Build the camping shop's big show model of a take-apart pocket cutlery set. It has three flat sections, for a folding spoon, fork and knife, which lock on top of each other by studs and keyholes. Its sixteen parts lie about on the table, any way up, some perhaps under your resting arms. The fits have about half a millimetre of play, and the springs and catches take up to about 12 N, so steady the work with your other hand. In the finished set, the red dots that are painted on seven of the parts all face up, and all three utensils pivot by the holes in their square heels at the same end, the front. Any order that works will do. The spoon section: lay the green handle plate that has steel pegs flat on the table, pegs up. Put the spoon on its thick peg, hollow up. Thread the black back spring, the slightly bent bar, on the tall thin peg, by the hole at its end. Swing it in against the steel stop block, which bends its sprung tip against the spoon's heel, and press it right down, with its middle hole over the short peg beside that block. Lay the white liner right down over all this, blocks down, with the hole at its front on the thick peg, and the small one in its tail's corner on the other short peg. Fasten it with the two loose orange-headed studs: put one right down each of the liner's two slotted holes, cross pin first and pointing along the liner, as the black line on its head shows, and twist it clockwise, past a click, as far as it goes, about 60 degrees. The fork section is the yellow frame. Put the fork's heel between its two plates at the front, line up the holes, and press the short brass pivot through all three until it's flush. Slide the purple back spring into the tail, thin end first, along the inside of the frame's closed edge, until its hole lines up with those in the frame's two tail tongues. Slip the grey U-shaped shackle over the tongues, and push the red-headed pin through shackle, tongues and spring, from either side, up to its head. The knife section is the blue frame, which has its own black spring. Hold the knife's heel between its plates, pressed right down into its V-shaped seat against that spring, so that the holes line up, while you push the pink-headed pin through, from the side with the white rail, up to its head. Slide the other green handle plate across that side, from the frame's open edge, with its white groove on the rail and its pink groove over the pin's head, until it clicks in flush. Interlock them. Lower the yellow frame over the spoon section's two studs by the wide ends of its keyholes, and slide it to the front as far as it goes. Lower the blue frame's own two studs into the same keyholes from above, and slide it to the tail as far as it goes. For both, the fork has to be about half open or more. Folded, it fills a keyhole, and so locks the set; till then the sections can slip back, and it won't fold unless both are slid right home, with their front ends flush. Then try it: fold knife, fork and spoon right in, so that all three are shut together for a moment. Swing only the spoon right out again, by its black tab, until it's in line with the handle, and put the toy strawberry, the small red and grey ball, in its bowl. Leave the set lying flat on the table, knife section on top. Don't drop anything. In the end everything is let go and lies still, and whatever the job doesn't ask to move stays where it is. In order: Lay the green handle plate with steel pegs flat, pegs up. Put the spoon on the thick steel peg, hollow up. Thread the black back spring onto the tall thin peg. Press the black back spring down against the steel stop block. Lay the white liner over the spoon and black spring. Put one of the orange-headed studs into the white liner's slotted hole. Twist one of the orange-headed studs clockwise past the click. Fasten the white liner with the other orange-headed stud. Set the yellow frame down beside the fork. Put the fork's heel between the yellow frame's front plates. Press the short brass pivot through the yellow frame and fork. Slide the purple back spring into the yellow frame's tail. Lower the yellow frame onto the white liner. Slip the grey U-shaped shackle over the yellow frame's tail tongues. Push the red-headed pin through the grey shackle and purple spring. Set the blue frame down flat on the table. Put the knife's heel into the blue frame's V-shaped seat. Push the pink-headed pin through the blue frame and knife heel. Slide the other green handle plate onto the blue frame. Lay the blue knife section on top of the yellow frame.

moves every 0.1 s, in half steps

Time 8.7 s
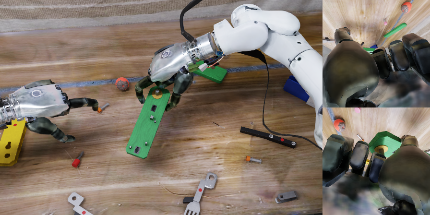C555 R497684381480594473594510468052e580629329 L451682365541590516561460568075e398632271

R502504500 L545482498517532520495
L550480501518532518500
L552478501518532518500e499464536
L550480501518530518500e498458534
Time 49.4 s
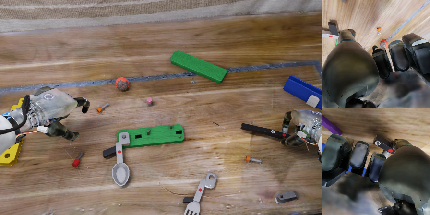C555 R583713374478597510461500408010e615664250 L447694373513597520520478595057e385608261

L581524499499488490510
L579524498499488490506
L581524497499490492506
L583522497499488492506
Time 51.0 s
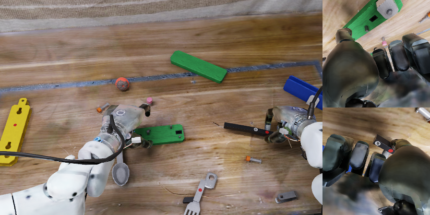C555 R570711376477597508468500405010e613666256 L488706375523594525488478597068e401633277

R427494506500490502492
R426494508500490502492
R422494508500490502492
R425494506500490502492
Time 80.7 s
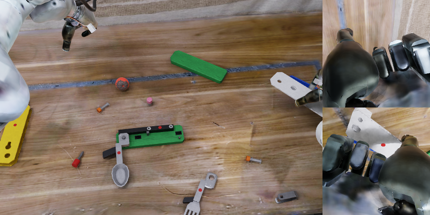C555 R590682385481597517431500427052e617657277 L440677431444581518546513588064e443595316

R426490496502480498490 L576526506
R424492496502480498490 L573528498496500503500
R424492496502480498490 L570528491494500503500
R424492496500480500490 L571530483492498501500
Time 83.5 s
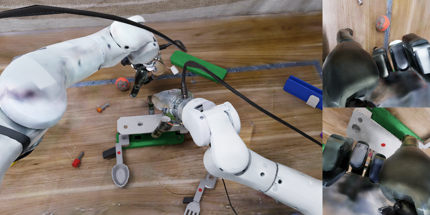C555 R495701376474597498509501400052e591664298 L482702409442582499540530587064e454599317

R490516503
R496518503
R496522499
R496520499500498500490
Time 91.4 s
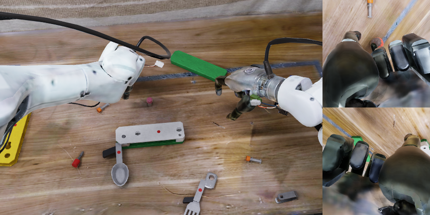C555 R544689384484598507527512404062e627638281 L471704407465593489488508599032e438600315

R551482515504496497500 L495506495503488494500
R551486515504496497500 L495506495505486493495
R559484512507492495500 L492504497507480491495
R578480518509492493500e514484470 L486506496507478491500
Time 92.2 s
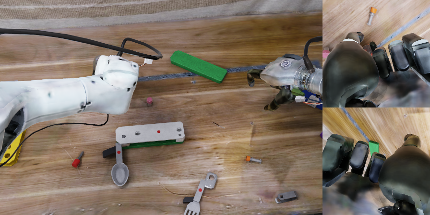C555 R566686389491598518542520412062e632631274 L465706406479597490461501592021e435607313

R513500506e493532493 L484508496512470487500
R500496502 L483510494512466485500
R501492504 L485512492510466485500
R501494504 L493510493505478491500
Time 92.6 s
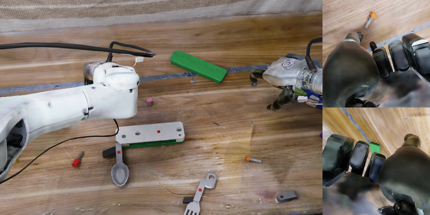C555 R567686390492598518542520412062e631634273 L461707406488599494442498581021e434614311

L493508495503482490500
Re494520497 L490504499507478491500
Re492522497 L486506498507476491500
R500496502 L489510494505478491500
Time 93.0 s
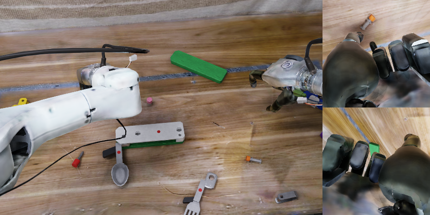C555 R567687389491598518542520412062e631637273 L459708405494600497431498572021e434619310

R501492504 L493510495505478491500
R500496502 L490508497508478489500
L497508496505486493500
L501506494501494496500
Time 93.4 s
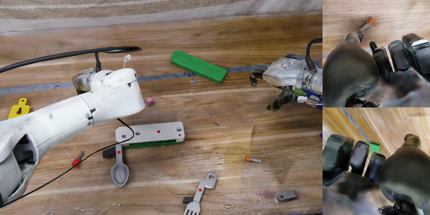C555 R567686389492598518542520412062e631637273 L457709404500600500423500564021e435624308

hold
L499494506
L499496504
hold
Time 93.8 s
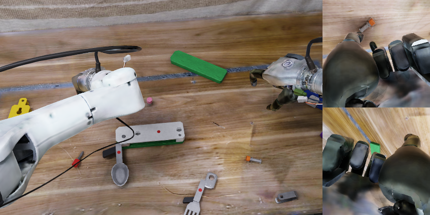C555 R567686390491598518542520412062e631637273 L457709404500600500423500563021e435625307

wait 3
L500516502507504495500
L500536502514508488500
L493556493514510484500
L492560487512510483500
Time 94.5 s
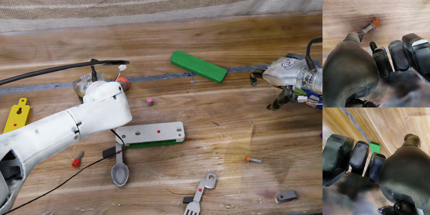C555 R567686390491598518542520412062e631637273 L458714406508599510427499568021e429630303

L491538489507504491500
L493526491
L502518500
L502512502500500500479
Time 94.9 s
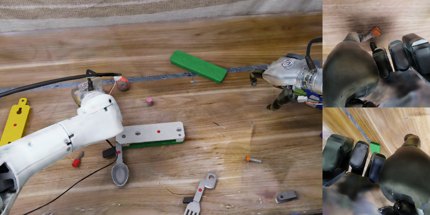C555 R567686390491598518542520412062e631637273 L457719405511599512427500569012e427633300

L500508500500500500479e499494504
hold
hold
L496502497
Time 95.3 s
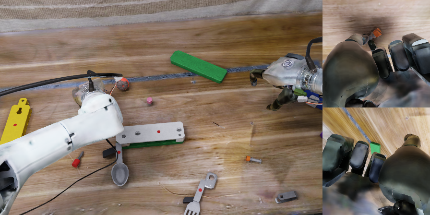C555 R567686390491598518542520412062e631637273 L458720405511599512427499569003e427632300

L496474497
L498446498
L501452504
L501474508
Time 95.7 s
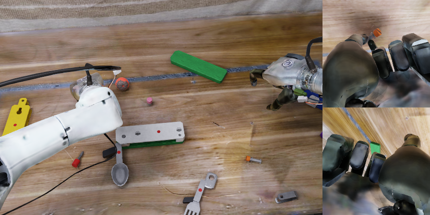C555 R567686390491598518542520412062e631637273 L457713405510599512427499569003e424630301

hold
hold
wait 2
L497488492512510502500
L492476483526520505500
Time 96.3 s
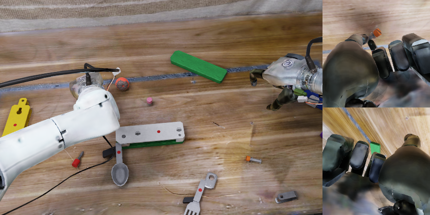C555 R567686390491598518542520412062e631637273 L457710406510598518431494572003e421630298

L484480470529526506500
L483490461527526506500
L482488465527524508500
L484488468527524510500
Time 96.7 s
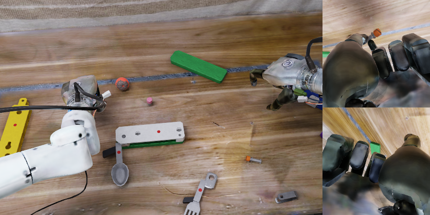C555 R567686390491598518542520412062e631637273 L455704401511592537445474580003e408631287

L490488468527526512500
L490490466525526511500
L494494469523524511500
L494494471524524513500
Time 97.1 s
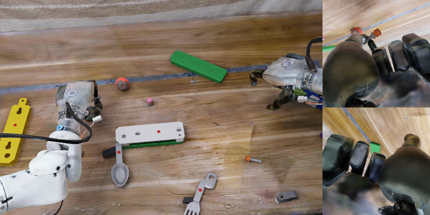C555 R567686390491598518542520412062e631637273 L455700397512584552463455581003e400629279

L498494471524526515500
L496496471522526517500
L497496475522524519500
L501492480522524519500
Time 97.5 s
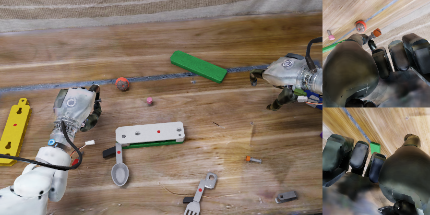C555 R567686390491598518542520412062e631637273 L456698393513577563482440578003e397628275

L506492483521524521500
L506494483521524523500
L510494483521524523500
L512494483519522525500
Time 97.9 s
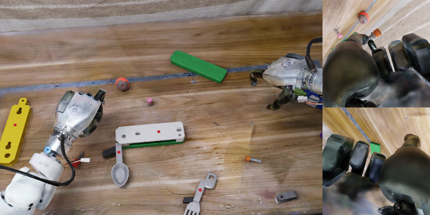C555 R567686390491598518542520412062e631637273 L459695389514568572508426567003e396627274

L512492483519522527500
L512490483519522527500e495498491
L510490485518520529500e495498489
L508494487516518528500
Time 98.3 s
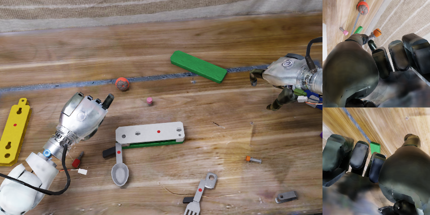C555 R567686390491598518542520412062e631637273 L463692385514560579533422554003e395626273

L510494485516518528500
L512492487516518530500
R473492494498490500492 L511492489514514528500
R443486488494480499492 L511492491513510526500
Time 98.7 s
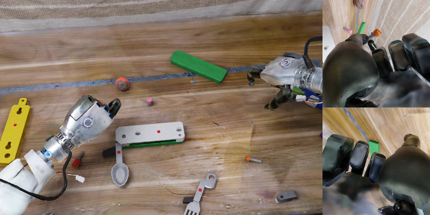C555 R563685389490598517546520413059e630637275 L466691382512554583554426540003e394624273

R433486487492478499500 L513492492511510522500
R435488487492478499492 L517494490512510520500
R433488485490476499492 L517494492511510522500
R435488487492478501500 L517496490509508521500
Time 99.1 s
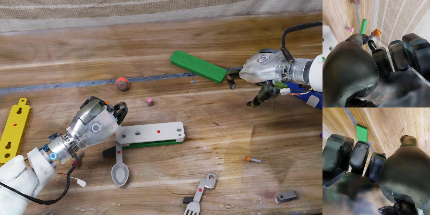C555 R550681386489599510559515421047e627636284 L470690380510549587567433531003e394621274

R435488487492478499492 L519494492509508521500
R431490485490478499491 L521494491511508524500
R433486487492478501500 L521494493511508524500
R433488487492478501493 L521494493509508523500
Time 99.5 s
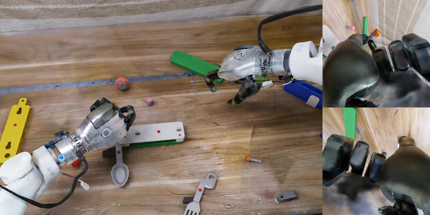C555 R538679384488599503569511429039e622637293 L473690379507545589578442523003e393619275

R433488487490478499492 L523496491511506524500e496494497
R435488487492478499500 L525496491511506522500e498496498
R435486489492478499496 L525498491509504521500
R433488487490478499495 L525498491509504523500
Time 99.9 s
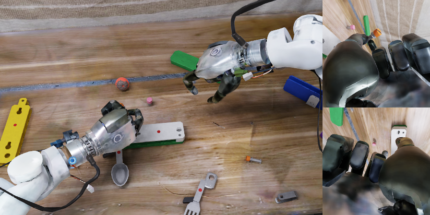C555 R523675381488599495581506441027e612638306 L478690377503538592589456516003e393617275

R435488487492478499500 L529496492509506521500
R437488488492478499500 L531498492509506523500
R435488487490478499500 L534498490511504526500
R437488488492480499500 L534496490509504523500
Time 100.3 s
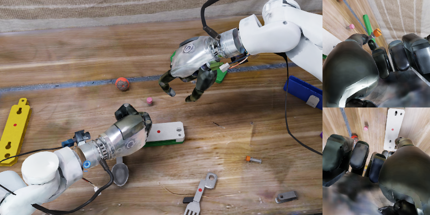C555 R510672378490599487589503454026e601636316 L483690375499532595595471511003e394615278

R443490490492480499500 L534498490510504519500
R449492491492482499500e456468541 L531498492510504519500
R456494494494486497500e463464535 L529500492506502517500
R468498496496488497500 L525498493504502513500
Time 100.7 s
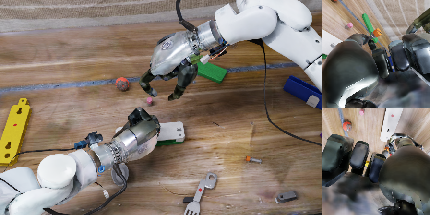C555 R499669376492598483594502465026e593632323 L488690374496527596598483509003e395614281

R473500492496490499500 L519496494505502509500
R485510494496494497500 L519500494505502511500
R493516495 L519502494504502513500
R493518493e501490504 L521498493505504511500
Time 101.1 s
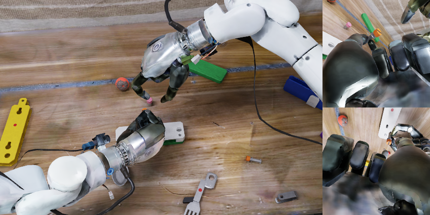C555 R496670375493598481595501469026e588630326 L490690373495523597599491508003e396613283

R493516495498498500500e501488504 L519498494505504511500
R497518496 L517500496505502511500
R495516493498496500500 L519500496505502511500
R495514493 L517498494505502509500
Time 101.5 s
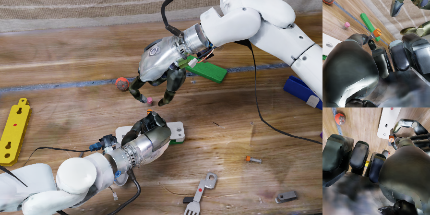C555 R494673374493598480596500470026e588629326 L493690373494520598600498507003e397613285

R499510496 L513498496
R500506500 L506500497
R500506500
R500506498
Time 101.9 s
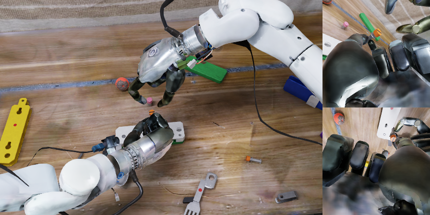C555 R494673374493598480596500471026e588630326 L494690372494519598600499506003e398613286

R500504498
R500504498
R502504498
R502504498
R502504498
R500504498
R500504498
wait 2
R501518496
R501532494502498500500
R501528492
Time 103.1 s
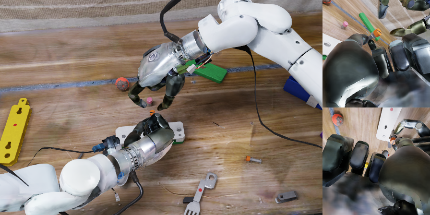C555 R494677373494598480596500471026e588631326 L494690372494519598600499506003e398613286

R501520492
R501516496502498500500
R503518496
R500514498
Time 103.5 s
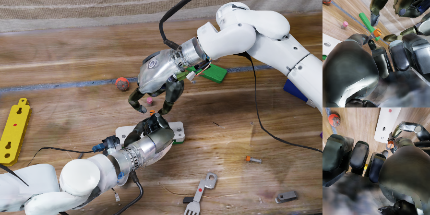C555 R494681372494598481596501472026e588633325 L494690372494519598600499506002e398613286

R500512498500498500500
R500510498
R498514498
R498514498
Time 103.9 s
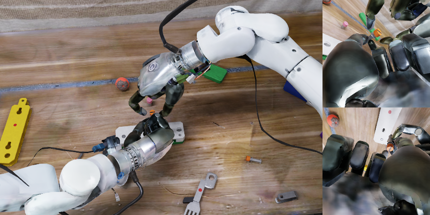C555 R494683372494598481596501473026e588634325 L494690372494519598600499506002e398613286

R498508498500500500475
R500502498500500500475
R500500498500500500493
R500500500500500500493
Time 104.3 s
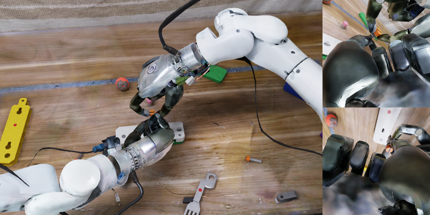C555 R494684372494598481596501473010e588634324 L494690372494519598600499506000e398613286

R500500500500500500493
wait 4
L500498502500500500519
L500498502500500500519
L498500502500500500514
hold
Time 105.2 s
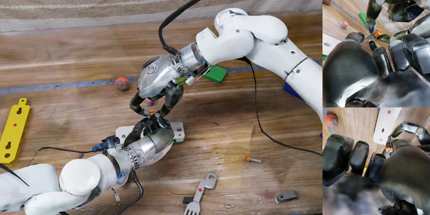C555 R494684372494598481596501473009e588634324 L494690372494519598600499506017e398613285

hold
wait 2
L503486480
L503472464
L506464452
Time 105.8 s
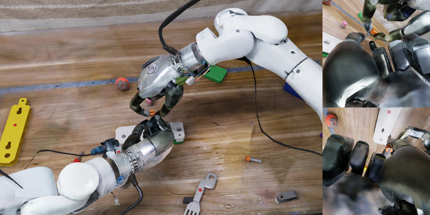C555 R494684372494598481596501473009e588634324 L494687368494519598600499506017e396611284

L504464452
L502478470
L502490488
hold
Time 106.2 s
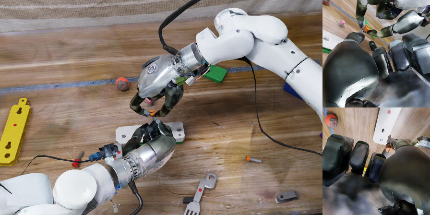C555 R494684372494598481596501473009e588634324 L495683364495519598600499506017e394609281

hold
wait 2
R483524506496504501493 L490520487493492495500
R464546511494508501493 L479540473487486488500
R467548508494508501493 L480546469487488488500
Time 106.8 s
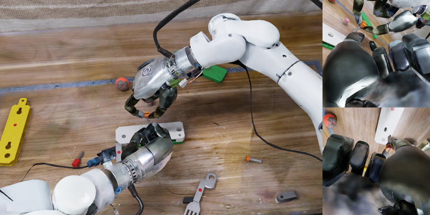C555 R489689373493598479596501471009e584636325 L493686361490523597599495511017e393611279

R469552508492508501493 L476552467485488490500
R466558512492510501493 L472554470483484488500
R471552506494506499493 L477546473485486490500
R489544505 L478548471485488492500
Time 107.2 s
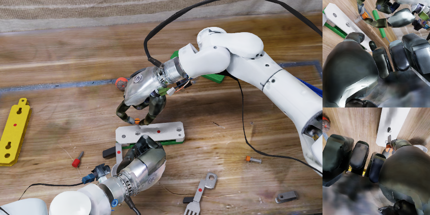C555 R484698374491597476594501466009e577639325 L488695356484533593597489521017e393615276

R497538504 L477544473487488490500
R500534500 L475544473487488490500
R500522498 L485532480491492495500
R500510498 L488524484493494495500
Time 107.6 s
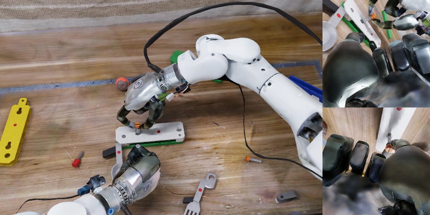C555 R484703375491597476594500466009e576639325 L485701352480540589595485528017e392618273

L490522487495494495500
L488524486493494495500
L490522487492494497500
L491518489496494497500
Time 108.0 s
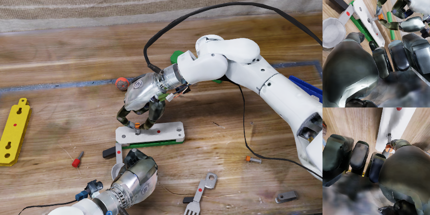C555 R483703375491597476594500466009e575639325 L483704350478544587594484531017e392619272

L493516489497496496500
L493518489495496495500
L493518489494496497500
L495514491
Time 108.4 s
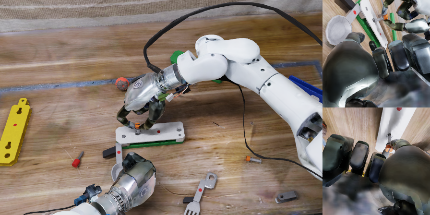C555 R483703375491597476594500466009e575639325 L482706349477547585592483535017e392620271

L497508496
L496504497
L498504498
L498504498
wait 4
R500504500
R498506500
